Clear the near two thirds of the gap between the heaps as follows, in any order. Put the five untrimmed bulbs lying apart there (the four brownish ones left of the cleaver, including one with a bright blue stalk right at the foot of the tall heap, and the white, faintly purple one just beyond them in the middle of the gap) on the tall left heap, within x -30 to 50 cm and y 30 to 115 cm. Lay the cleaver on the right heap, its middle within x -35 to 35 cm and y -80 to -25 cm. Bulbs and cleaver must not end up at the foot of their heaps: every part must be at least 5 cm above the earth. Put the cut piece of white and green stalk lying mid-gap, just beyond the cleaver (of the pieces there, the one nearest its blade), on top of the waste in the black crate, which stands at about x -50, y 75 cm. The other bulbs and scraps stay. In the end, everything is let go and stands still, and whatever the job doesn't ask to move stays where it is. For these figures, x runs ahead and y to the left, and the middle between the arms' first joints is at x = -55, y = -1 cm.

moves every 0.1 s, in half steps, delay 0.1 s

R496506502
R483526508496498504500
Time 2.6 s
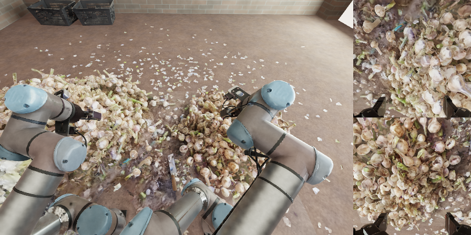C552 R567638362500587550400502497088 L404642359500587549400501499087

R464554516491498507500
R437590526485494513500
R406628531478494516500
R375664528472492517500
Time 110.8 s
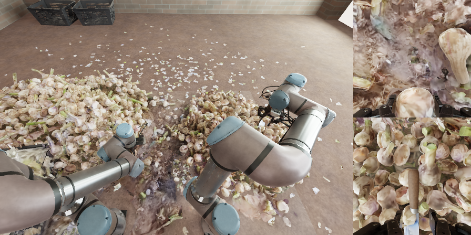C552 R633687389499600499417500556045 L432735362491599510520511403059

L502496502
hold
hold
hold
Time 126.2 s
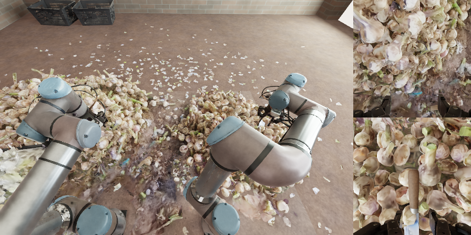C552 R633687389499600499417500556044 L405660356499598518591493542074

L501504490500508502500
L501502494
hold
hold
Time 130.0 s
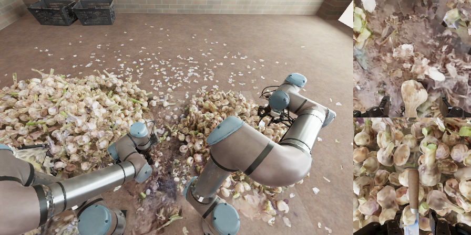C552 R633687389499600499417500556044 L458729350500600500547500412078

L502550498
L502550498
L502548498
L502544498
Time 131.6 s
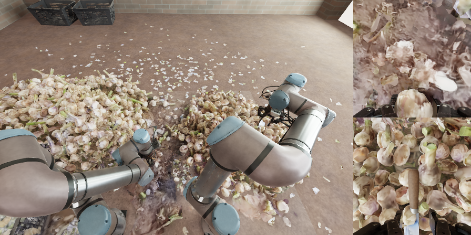C552 R633687389499600499417500556044 L459742350500600500546500411053

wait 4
L498488498
L498476498
L498464498
L502454500
L504450502
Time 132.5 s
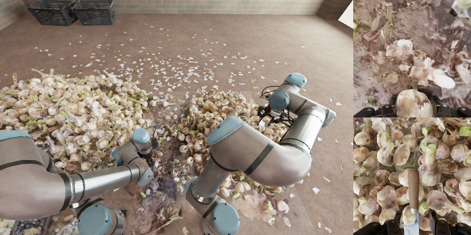C552 R633687389499600499417500556044 L459740350500600500546500411053

L502456502
L502466502
L502478502
L502486502
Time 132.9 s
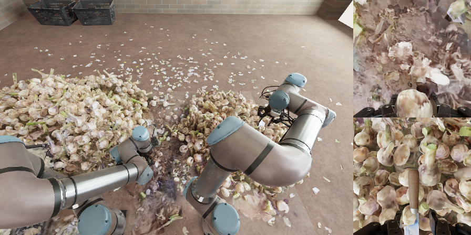C552 R633687389499600499417500556044 L459735350500600500546500411053

L502492502
L502494502
L502494502
L502496502
L502496502
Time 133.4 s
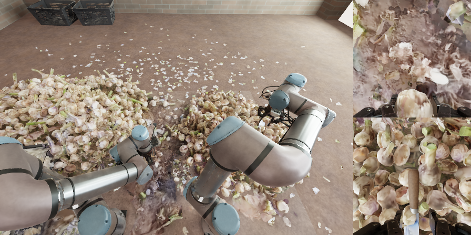C552 R633687389499600499417500556044 L459734350500600500546500411053

hold
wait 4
L496496504500496500490
L489480513502486500490
L475454528504468500490
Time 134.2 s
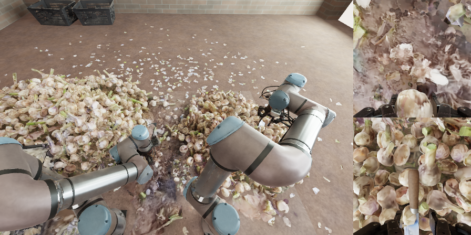C552 R633687389499600499417500556044 L459733350500600500547500412053

L459422544508448499490
L440388558510426499490
L417356566512408497490
L393328566515392495490
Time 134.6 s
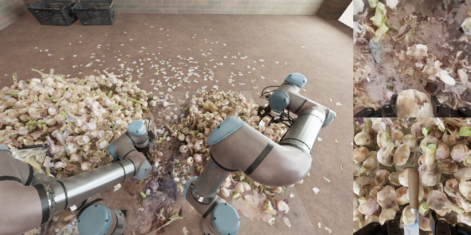C552 R633687389499600499417500556044 L455725355500600503563502422053

L370304557517380494490
L349288541519372494490
L379334526515402495490
L368332509517400494490
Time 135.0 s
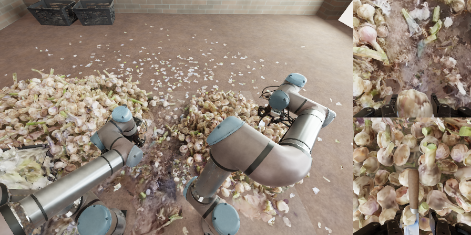C552 R633687389499600499417500556044 L441703362499600509592504460053

L362330490517400494490
L352324475519394492490
L349324459519394492490
L358340450517404492490
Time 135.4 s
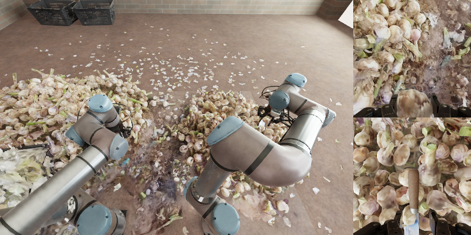C552 R633687389499600499417500556044 L425683362497599515600503502053

L379366448515418493490
L410400455511440495490
L441436468506460497490
L466464480504478498490
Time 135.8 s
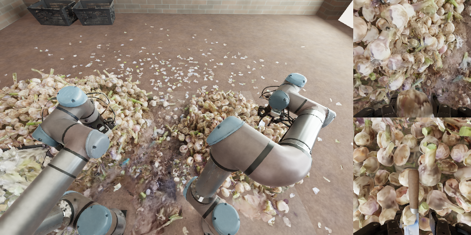C552 R633687389499600499417500556044 L410666357493598520593499536053

L483482490502488498490
L490492495
L496496498
hold
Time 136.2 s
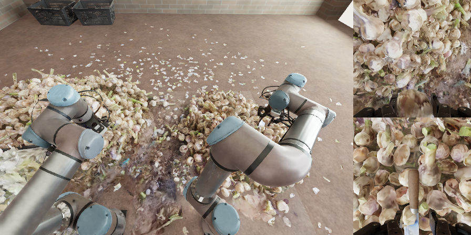C552 R633687389499600499417500556044 L407663355493598520590498543053

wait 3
L500500502
L499496508500494498490
L496488518502486496490
L493480529503476494490
L490472543505464490490
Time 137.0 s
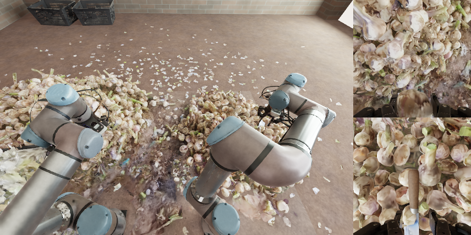C552 R633687389499600499417500556044 L406662355493598521589497546053

L486464557505454486490
L479458570508442483490
L471452584508432481490
L464446597510424477490
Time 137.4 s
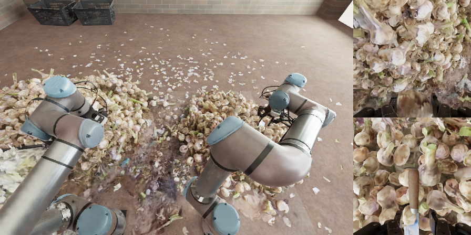C552 R633687389499600499417500556044 L405658362494597522579491561053

L453442608511416475490
L442442621513408471490
L429442630513400469490
L414444638515394467490
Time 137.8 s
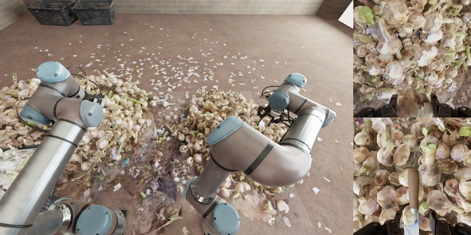C552 R633687389499600499417500556044 L399651374496597524552481583053

L397446644516390465490
L380450651516386463490
L362454653516382461490
L342460653518380460490
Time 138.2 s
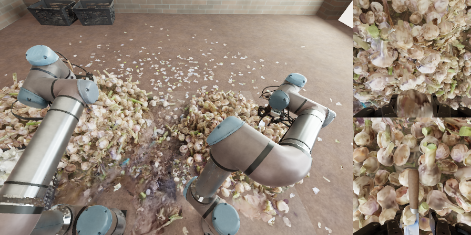C552 R633687389499600499417500556044 L388644391498596529507471595053

L324468649518378458490
L307476643521376456490
L290484634521376456490
L274492624521376454490
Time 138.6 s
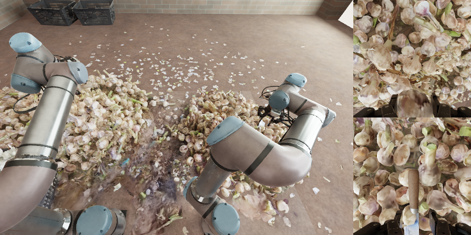C552 R633687389499600499417500556044 L368639409498593535455467583053

L262500611523378454490
L315504580518408466490
L308510567518410466490
L299516556518410466490
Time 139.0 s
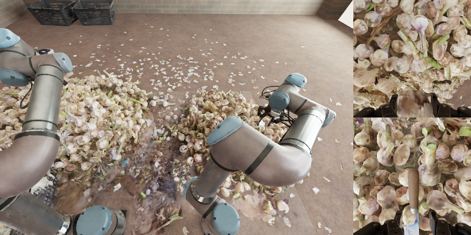C552 R633687389499600499417500556044 L342638423495591542417474548053

L278522550520404462490
L261528542522400460490
L254532530524400458490
L253538515524404460490
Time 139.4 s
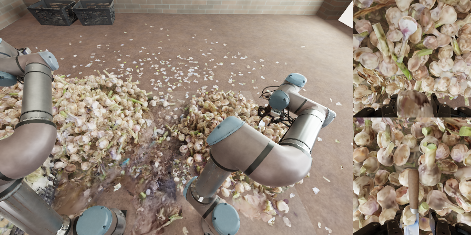C552 R633687389499600499417500556044 L317640429492588547402485511053

L261540502524408460490
L272544489524414462490
L287544481524420466490
L306544474521428468490
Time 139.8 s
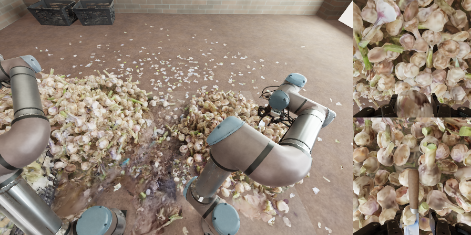C552 R633687389499600499417500556044 L288645430487585551404503471053

L326542470519436472490
L348538469517446476490
L372534469514454479490
L400528474512464485490
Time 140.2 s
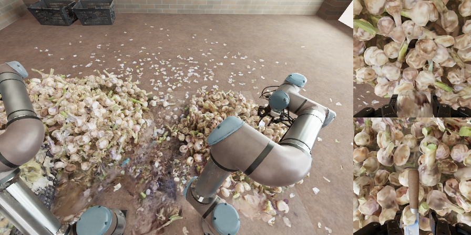C552 R633687389499600499417500556044 L266649427482582554417517447053

L430522481509474489490
L455514487507484493490
L475510493504492496490
L486506499
